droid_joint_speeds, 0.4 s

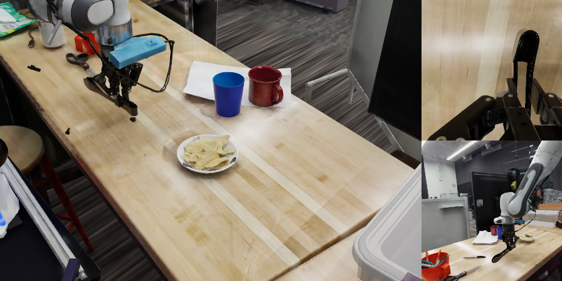R joints 17 -4 -5 -156 -4 151 -79, 388 86 50, -1 -1 -100, -100 -7 1, 21. Camera -95 -855 690, 51 62 -60, 77 -64 0

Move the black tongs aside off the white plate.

[0.00, 0.11, 0.01, 0.01, 0.02, 0.10, -0.02, 1.00]
